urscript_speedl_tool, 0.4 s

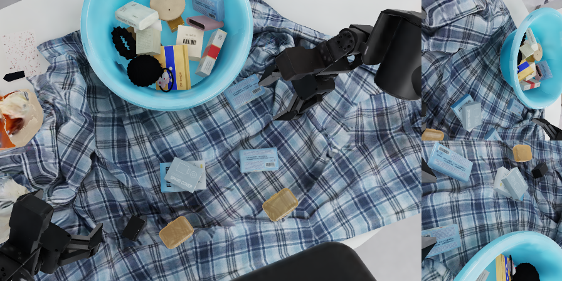R 116 1011 282, -60 76 -25, -36 2 93, 65. L -227 930 74, 34 70 62, 88 0 -47, 106. Camera 1093, 0 98 20, 100 0 0

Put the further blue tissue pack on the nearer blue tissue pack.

speedl(in_tool([-0.022, 0.102, 0.000, 0.21, 0.12, -0.28]), a=5) # right
rq_move(99) # right
speedl(in_tool([0.000, 0.000, 0.000, 0.00, 0.00, 0.00]), a=5) # left
rq_move(0) # left
